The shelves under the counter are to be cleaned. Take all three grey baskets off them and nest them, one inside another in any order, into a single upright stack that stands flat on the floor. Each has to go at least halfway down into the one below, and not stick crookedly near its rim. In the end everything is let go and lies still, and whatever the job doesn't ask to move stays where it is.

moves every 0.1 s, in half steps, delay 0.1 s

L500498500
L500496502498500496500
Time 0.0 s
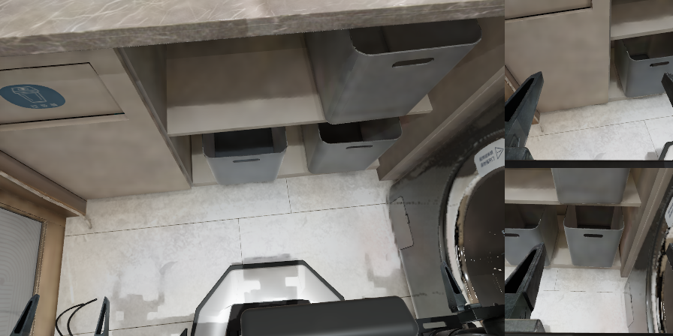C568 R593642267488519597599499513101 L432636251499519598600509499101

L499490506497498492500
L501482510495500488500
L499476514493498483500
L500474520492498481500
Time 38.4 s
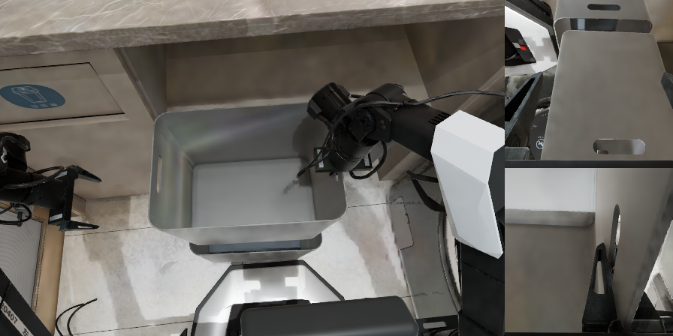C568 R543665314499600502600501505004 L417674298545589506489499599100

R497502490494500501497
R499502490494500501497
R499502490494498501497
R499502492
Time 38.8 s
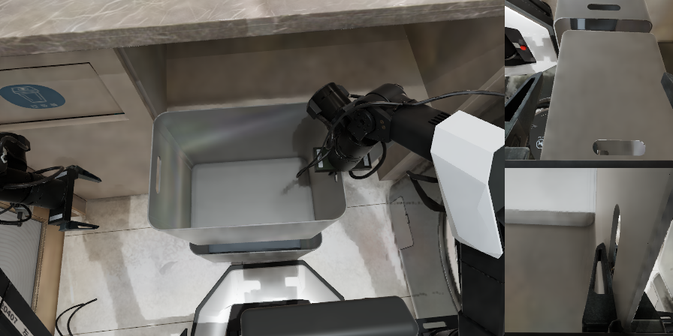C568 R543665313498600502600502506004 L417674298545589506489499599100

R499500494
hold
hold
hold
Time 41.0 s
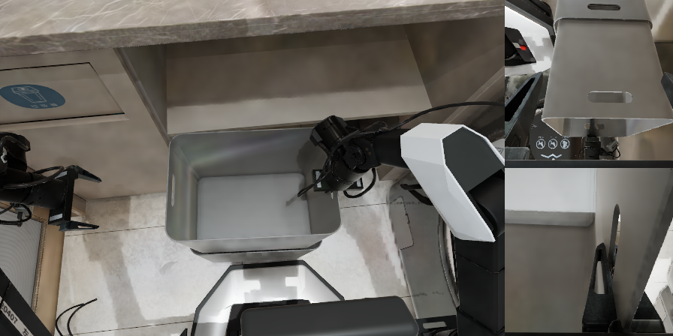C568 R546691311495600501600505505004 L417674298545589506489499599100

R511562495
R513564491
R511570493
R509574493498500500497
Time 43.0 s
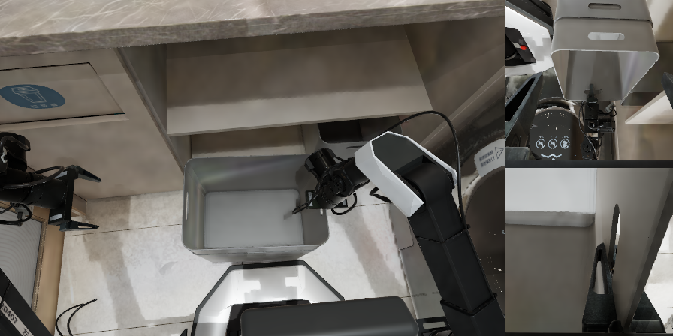C568 R547727311493600500600507504004 L417674298545589506489499599100

R507506495
R507506495
R507506495
R507504495
R506504497
R506504497
R504504496
R504504496
R502502496
R502502498
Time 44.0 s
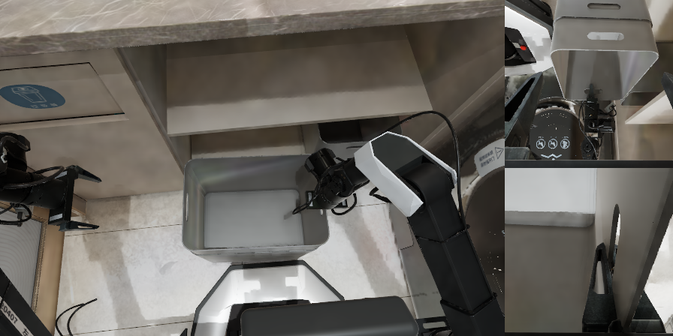C568 R547728311493600500600507505004 L417674298545589506489499599100

R502500498500500500540
R502498498500500500540
R511474493496502498540
R515456487494502495540
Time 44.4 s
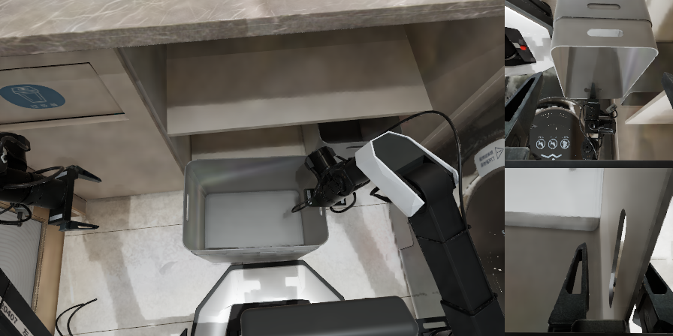C568 R546726312491600502599509506040 L417674298545589506489499599100

R512420497498502498540
R512398501500504498539
R517418514506518501522
R520450524510532503509
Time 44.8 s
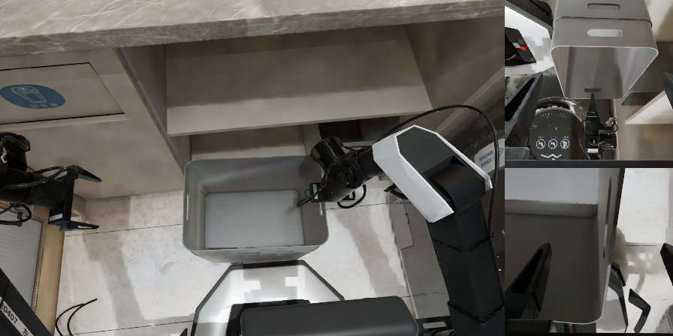C568 R548711313491600502599509503096 L417674298545589506489499599100

R530488523510538503500
R532506519510538503500
R535514517510538505500
R535516517508538505500
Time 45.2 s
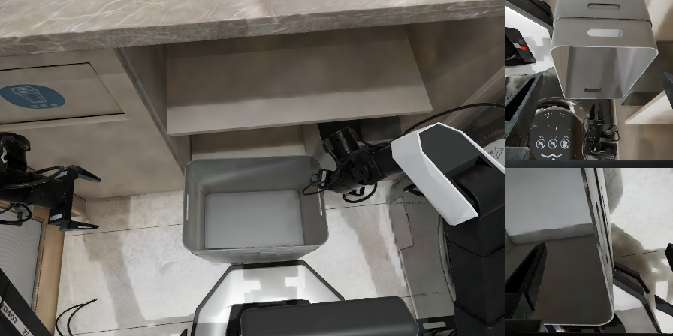C568 R551707318487598514597515479100 L417674298545589506489499599100

R534516519510538505500
R535518517509536507500
R537522513507536507500
R539522514507538507500
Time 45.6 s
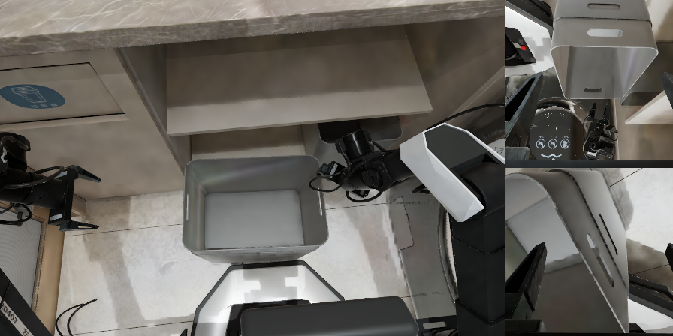C568 R556708324485596526587525457100 L417674298545589506489499599100

R539522512509538509500
R539522510507536509500
R541520508507536509500
R541520510509536509500
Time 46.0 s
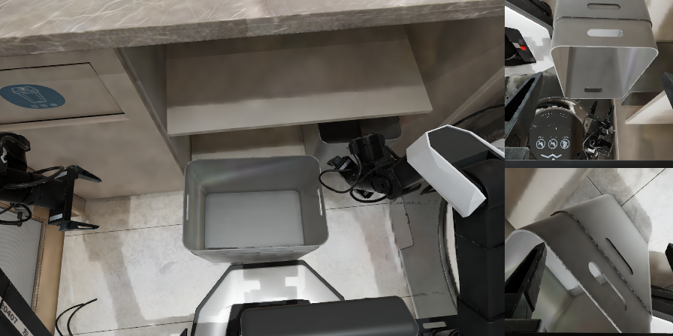C568 R562710329485591538570537439100 L417674298545589506489499599100

R541520508507536509500
R544518506507536511500
R543516508509536513500
R546516506509536513500
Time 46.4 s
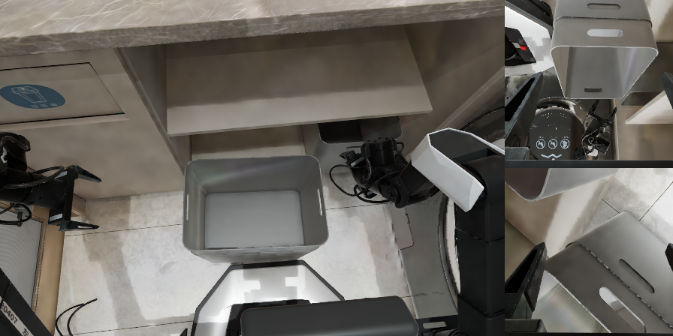C568 R568711333487586549549549428100 L417674298545589506489499599100

R544516506509536513500
R543516508509534513500
R543518512507532513500
R539518512507528511500
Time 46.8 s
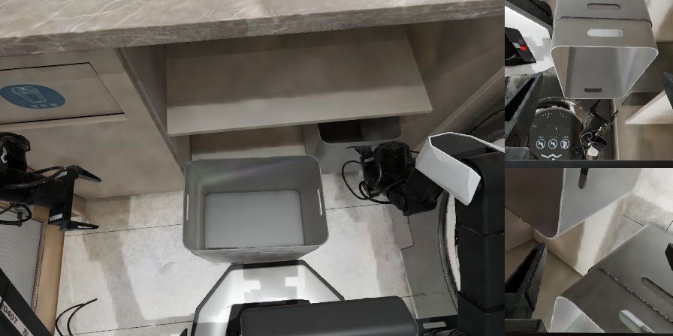C568 R575712337490580560525560424100 L417674298545589506489499599100

R531516509505522509500
R520520506500514504500
R515520507498510502500
R511516511500508502500
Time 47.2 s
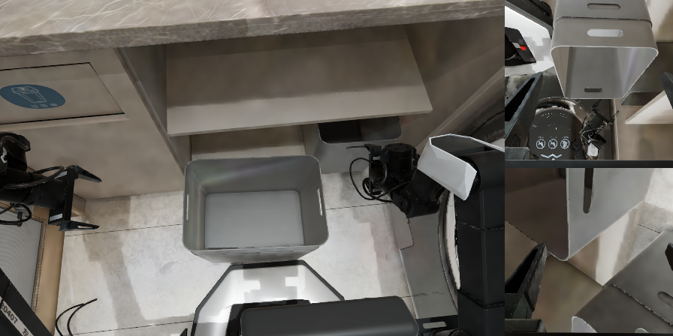C568 R580714339493577564512564424100 L417674298545589506489499599100

R511512515502506502500
R509514515502506502500
R509512515502508502500
R507512513500506502500
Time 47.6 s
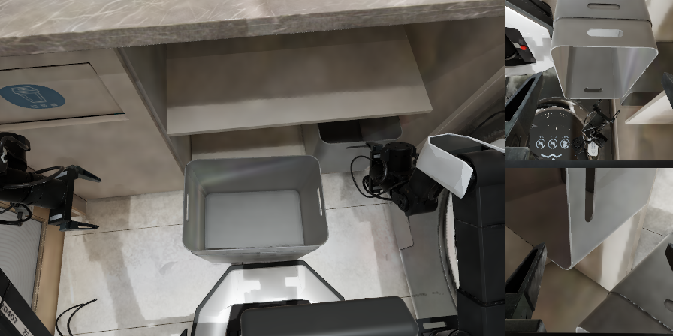C568 R581716342494576565508565425100 L417674298545589506489499599100

R507508509
R506508505
R504508500
R502508500
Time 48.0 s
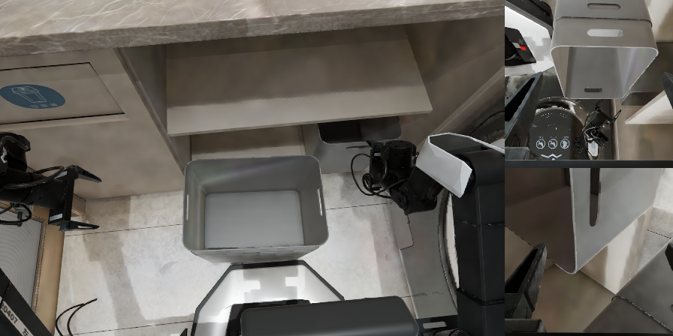C568 R582716343494575566507566425100 L417674298545589506489499599100

R502506500
R504506500
R502506498
hold
hold
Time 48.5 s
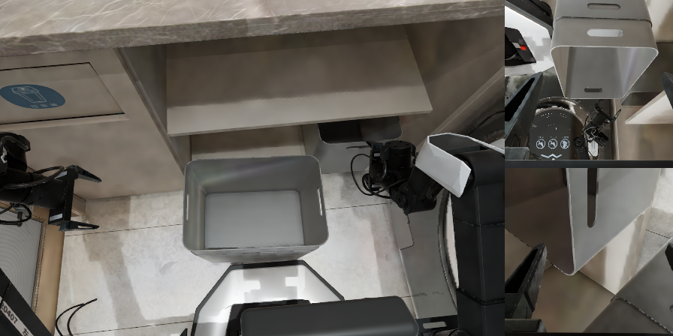C568 R582717343494575565506566425100 L417674298545589506489499599100

hold
hold
R507512517500502500495
R513526533498502498495
R516542546496504500490
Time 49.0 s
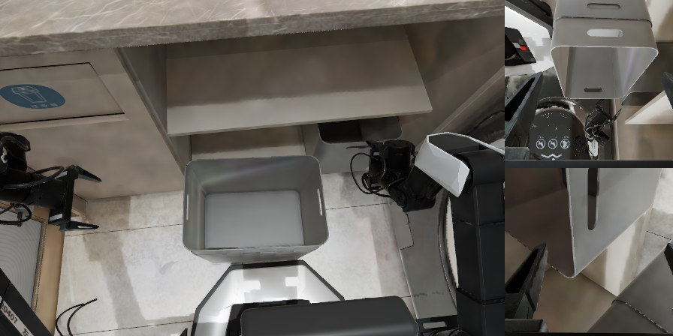C568 R582718345495576565506565425097 L417674298545589506489499599100

R515548554496502500493
R510536541
R502538540496500500491
R498546546494500499491
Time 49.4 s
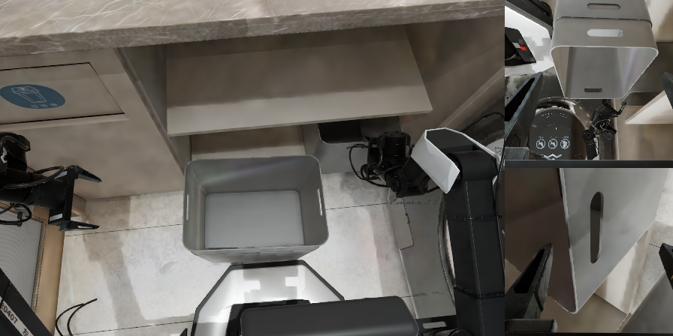C568 R585726354497578563504563423088 L417674298545589506489499599100

R496536540498500500495
R497540536500500500490
R496548540500498500490
R499550538500498500486
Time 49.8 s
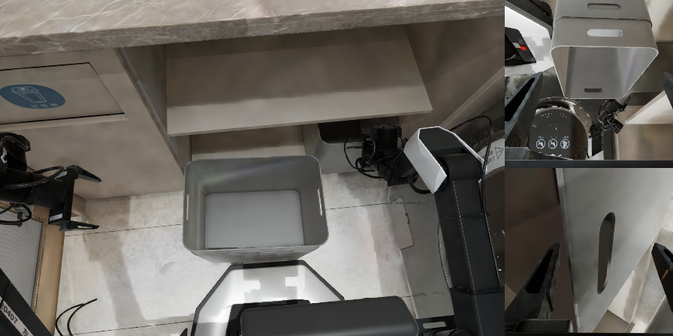C568 R584734362497579562504562422075 L417674298545589506489499599100

R499546530500500500490
R500524518500500500476
R499508506500500500481
R504504496498500498490
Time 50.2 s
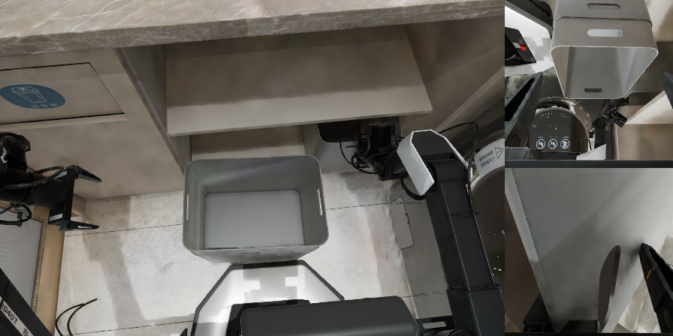C568 R584740366496579561505562421055 L417674298545589506489499599100

R500504498500500500491
R500504496500500500491
R500504498500500500491
R498502480492498499490
R497502464484498499490
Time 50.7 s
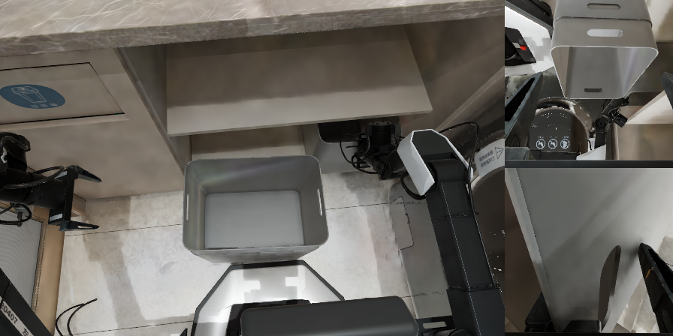C568 R584740366496580560505561421053 L417674298545589506489499599100

R496502439476498498473
R493504419468498497477
R492504437474498498485
R491498441478498498482
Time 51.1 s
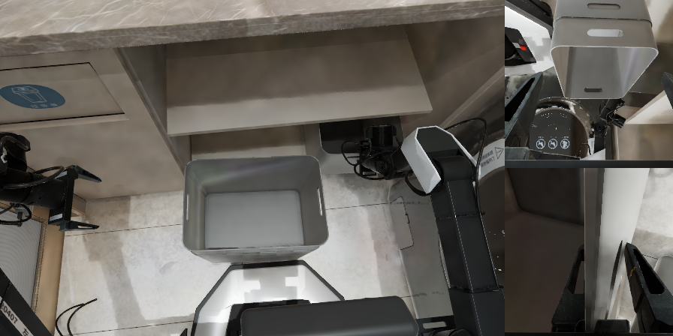C568 R584741356497588547505547412029 L417674298545589506489499599100

R495498427474496498485
R495496425474496500489
R498484432480496500489
R502478430482496498490
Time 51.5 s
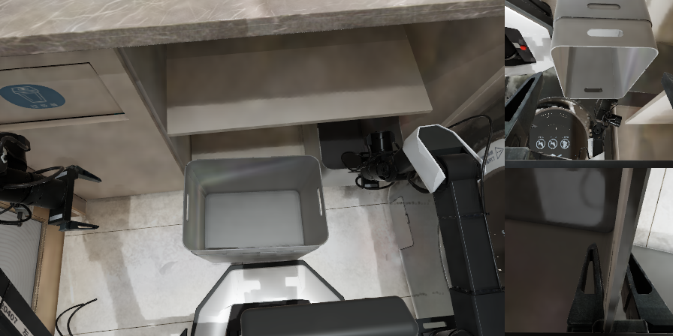C568 R585742342498595531506531405016 L417674298545589506489499599100

R504474430484496499493
R503464442490496499489
R503460444492496499490
R503456450496496502492
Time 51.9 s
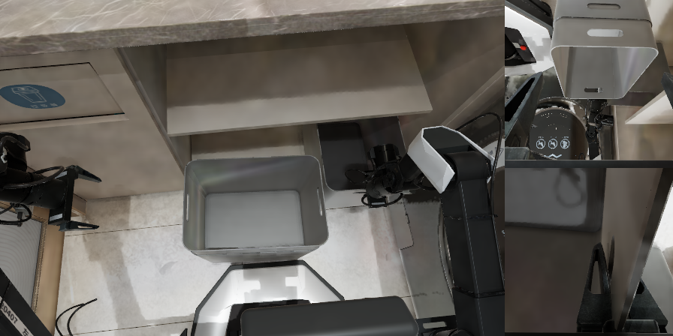C568 R587741324500599514508514401008 L417674298545589506489499599100

R501454462500496502494
R501458470504496500494
R500464480506498501494
R499468488506498503494
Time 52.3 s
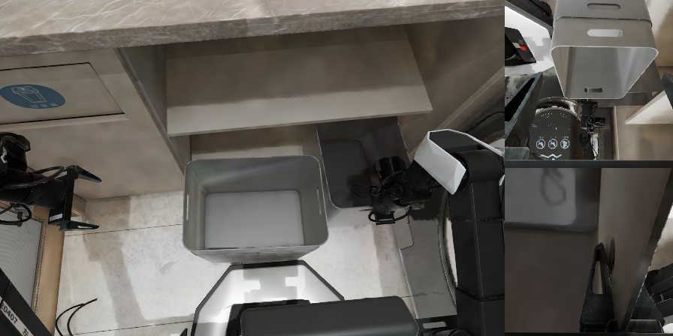C568 R588736310500600505510505401006 L417674298545589506489499599100

R497472506508498503495
R497476510510498501495
R497478510512498501495
R497478508512500501495
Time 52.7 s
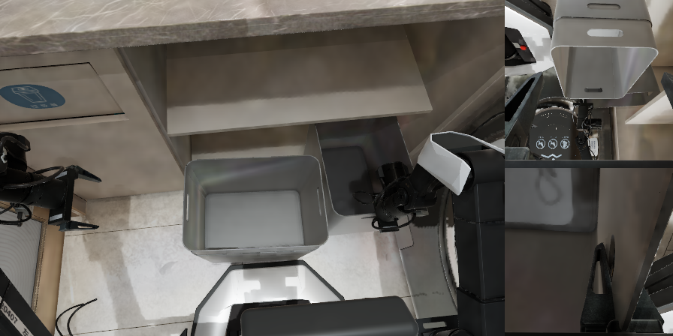C568 R588734305500600502510502401005 L417674298545589506489499599100

R497478510510500501495
R497480512510498503495
R497480514512498503495
R497480514512498501495
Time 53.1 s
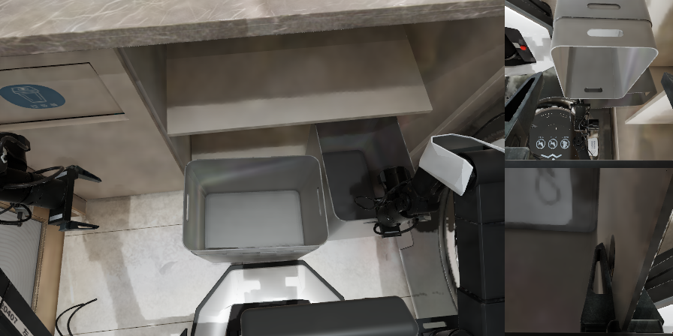C568 R589734301500600501510501401005 L417674298545589506489499599100

R497480516510498501495
R496482520512498501495
R496484526512500501495
R495486528512500503495
